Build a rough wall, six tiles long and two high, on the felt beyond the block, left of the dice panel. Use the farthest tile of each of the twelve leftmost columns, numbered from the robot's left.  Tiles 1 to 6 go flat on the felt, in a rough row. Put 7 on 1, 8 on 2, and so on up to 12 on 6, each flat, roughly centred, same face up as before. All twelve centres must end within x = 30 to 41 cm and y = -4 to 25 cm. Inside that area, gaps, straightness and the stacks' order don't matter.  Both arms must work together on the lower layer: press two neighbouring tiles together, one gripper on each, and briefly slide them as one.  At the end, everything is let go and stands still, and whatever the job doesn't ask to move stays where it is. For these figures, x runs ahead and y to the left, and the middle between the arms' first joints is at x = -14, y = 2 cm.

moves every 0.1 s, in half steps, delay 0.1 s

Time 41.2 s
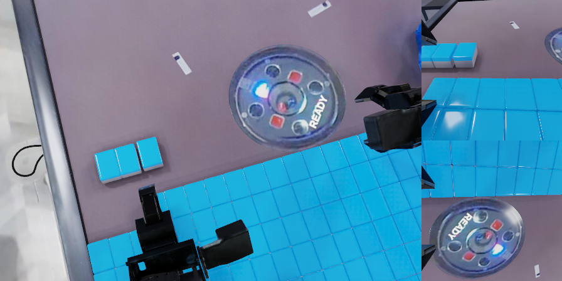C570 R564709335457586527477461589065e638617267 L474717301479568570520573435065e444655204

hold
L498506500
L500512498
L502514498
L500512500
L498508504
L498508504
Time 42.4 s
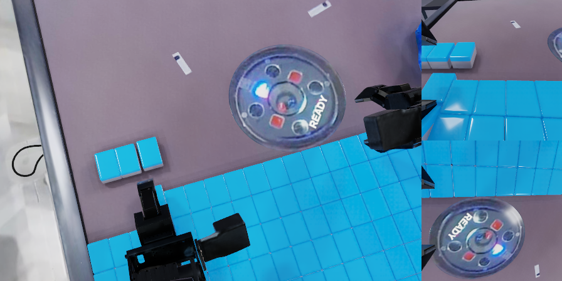C570 R564709335457586527477461589065e638617267 L473720304479568571520574435065e445655206

L491504517482502493500
L493496520490502497500
L493498512479502490500
L498502502463502483500
L493492510461502483500
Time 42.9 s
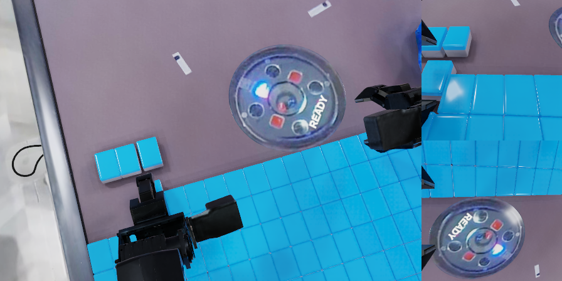C570 R564709335457586527477461589065e638617267 L473723305488584553525555420065e441653213

L495492512461504481500
L493496514463502483500
L489500511463502483500
L495504512461502483500
L493506514461502483500
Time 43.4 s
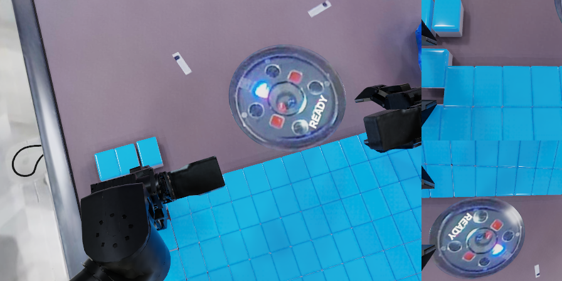C570 R564709335457586527477461589065e638617267 L474724304506598517529514405065e437648226

L495500516481502491500
L491496513
hold
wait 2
L502506502
L502514502
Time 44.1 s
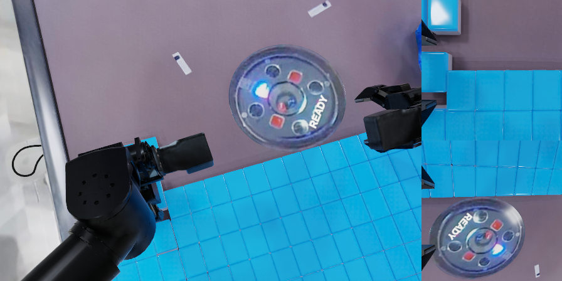C570 R564709335457586527477461589065e638617267 L473725306511599504528501404065e437646233

L500520500498502500500
L500514500
L500510500
L502512500
L500510498500500500472
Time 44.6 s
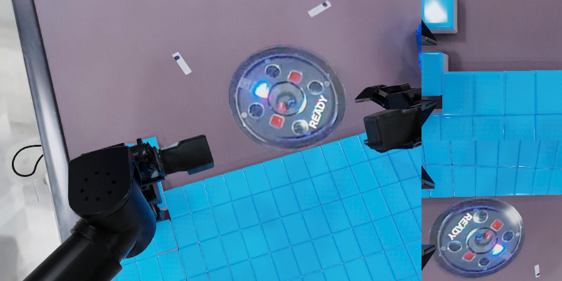C570 R564709335457586527477461589065e638617267 L473728306511599504528500404065e438647233

L500504498500500500472
L500502498500500500482
L500502498500500500487
L500500500500500500487
L500500500500500500487
L498494498
L496486498
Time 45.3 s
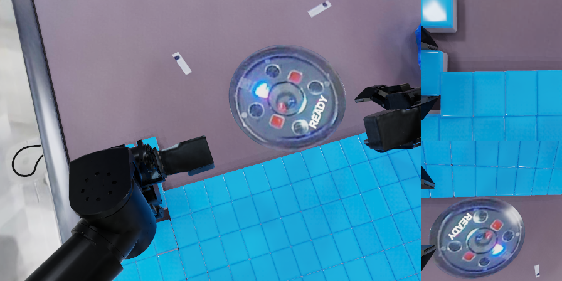C570 R564709335457586527477461589065e638617267 L473729306511599504527500404051e439647233

L496488500
L496494502
L496496502
L496496502
L496498502
L496498502
L496498502
hold
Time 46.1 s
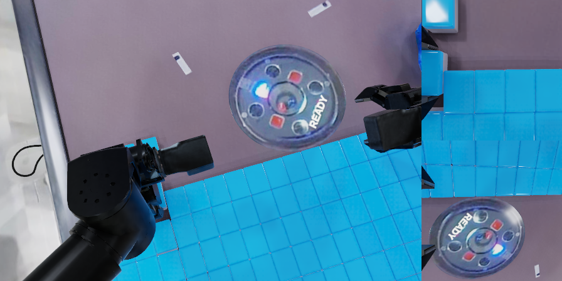C570 R564709335457586527477461589065e638617267 L473727306512599504527500404051e438646233

hold
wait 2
L500460500
L500420500
L521436538
L539470563
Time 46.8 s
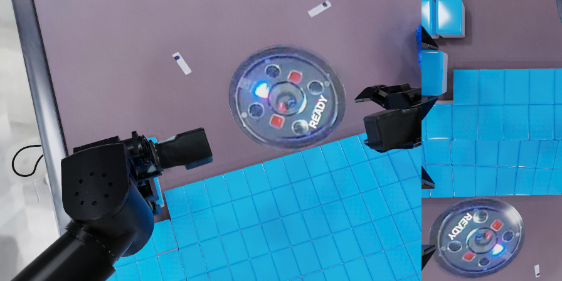C570 R564709335457586527477461589065e638617267 L473719305511599503528499404051e435645233

L546496584500498498490
L539510597
L520522584
L505526567
L497536534
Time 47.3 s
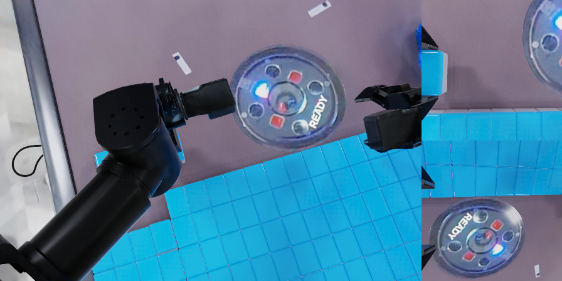C570 R564709335457586527477461589065e638617267 L481719325512599504528500404051e449641249

L501540512
L500536498
L498530496
L500520498
L502512498e497492508
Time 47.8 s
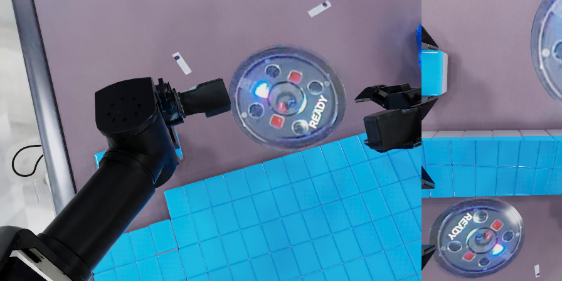C570 R564709335457586527477461589065e638617267 L479728329511599504529500404051e455640253

L506506498e495492508
L496502500
hold
hold
hold
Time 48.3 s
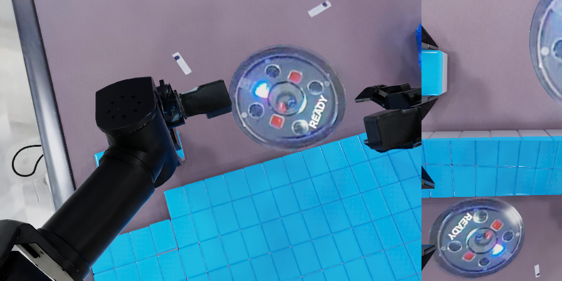C570 R564709335457586527477461589065e638617267 L480729329512599504528500404051e455639254

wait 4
L498502498500500500516
L498502498500500500516
L500500498500500500512
L504498500
L504498500
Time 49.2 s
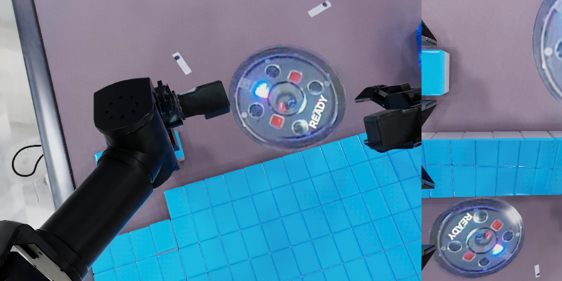C570 R564709335457586527477461589065e638617267 L480729329512599504529500404065e454640253

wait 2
L500488502518498507500
L500476504535498517500
L510472473537500517500
L514468449537500515500
L517472429537500515500
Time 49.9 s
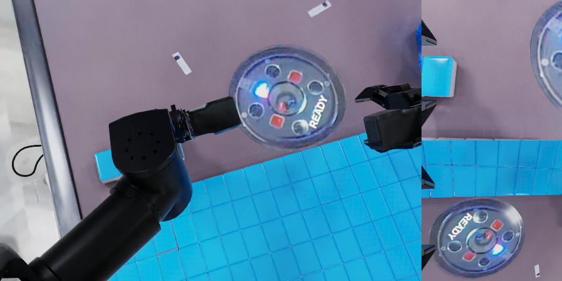C570 R564709335457586527477461589065e638617267 L479724329501597525529523407066e449644246

L520476415537498517500
L523484409537500515500
L523492409535500515500
L514502421535498517500
L517508433535500517500
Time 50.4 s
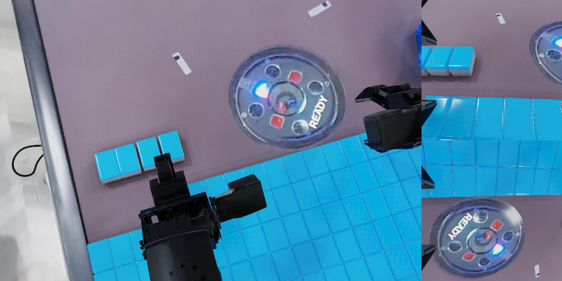C570 R564709335457586527477461589065e638617267 L481716311483576562523564427066e445653222

L509512457516500507500
L508514479
hold
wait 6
L502508500502498502500
L502516498
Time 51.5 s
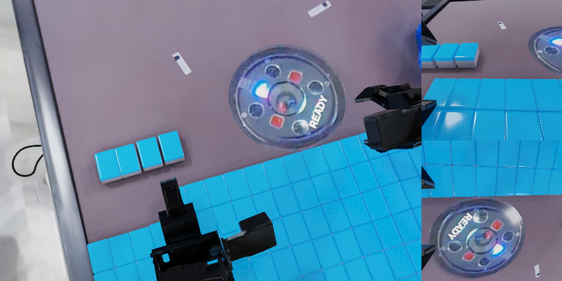C570 R564709335457586527477461589065e638617267 L483717304479568570519573435066e448656212

L504514494
L502510498
L502508500e513504485
L500510502e513504485
L498510500
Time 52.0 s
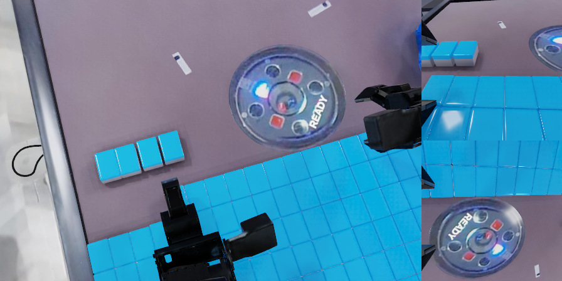C570 R564709335457586527477461589065e638617267 L483719304479567571519574436066e450657211

L497506508
L497504514
L497502514
L497500516494500496500
L497504518487502491500
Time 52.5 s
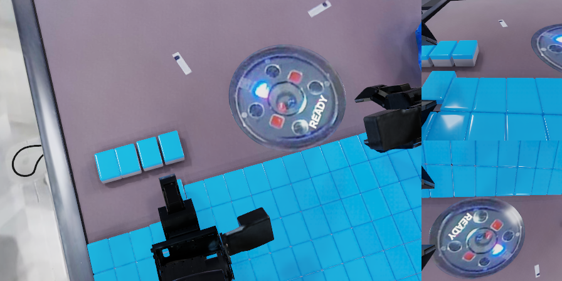C570 R564709335457586527477461589065e638617267 L482721306479569569520573434066e451657212

L490498525487502491500
L491496519490500495500
L495496512479502488500
L500502502463504479500
L495492512463504479500
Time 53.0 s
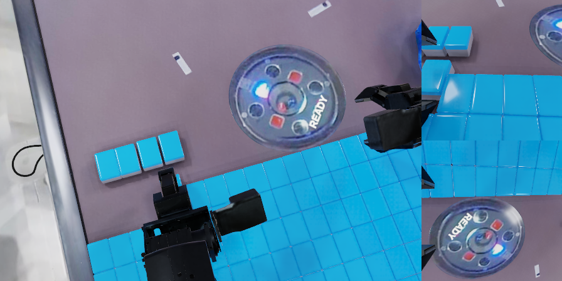C570 R564709335457586527477461589065e638617267 L482723308489583554526555421066e447655218

L497492510463504479500
L495496510463504479500
L491500511461502481500
L491504511461502481500
L495506514463504479500e506482549
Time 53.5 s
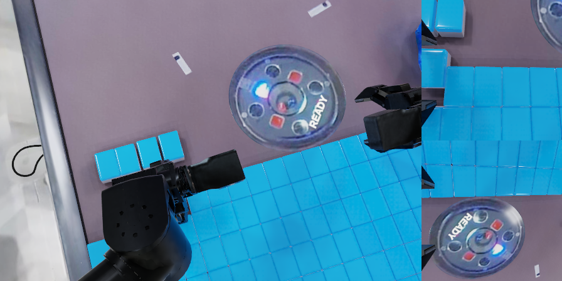C570 R564709335457586527477461589065e638617267 L483724307510598518529515406066e441649229

L495504514481502489500
L493500512
L504500502
hold
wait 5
L500508500
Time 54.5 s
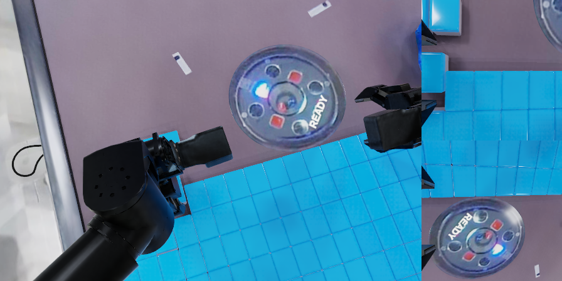C570 R564709335457586527477461589065e638617267 L482725309517598506529501404066e442647235

L498516498498500500500
L496518496
L496512498
L498512498
L500514498
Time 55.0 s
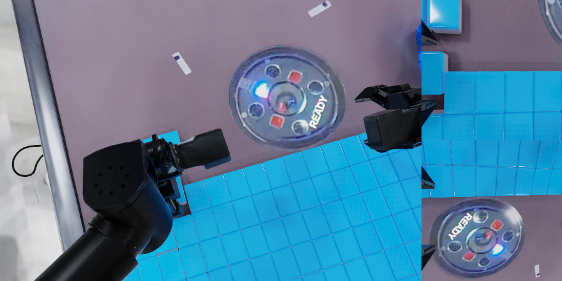C570 R564709335457586527477461589065e638617267 L482728309517598506529501404066e442648235

L500510498
L500504498498500500472
L500502500498500500472
L500500500500500500482
L500500498500500500488
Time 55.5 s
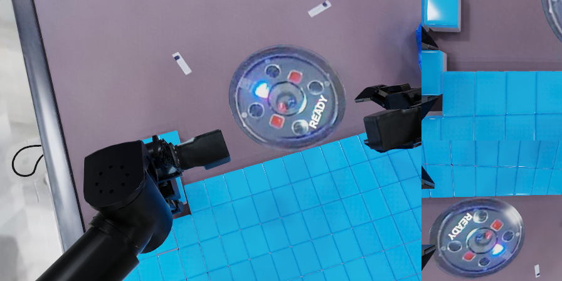C570 R564709335457586527477461589065e638617267 L482729309517598505529500404051e443648235

L500500498500500500488
L498500498500500500488
L496492498
L494486498
L496488502
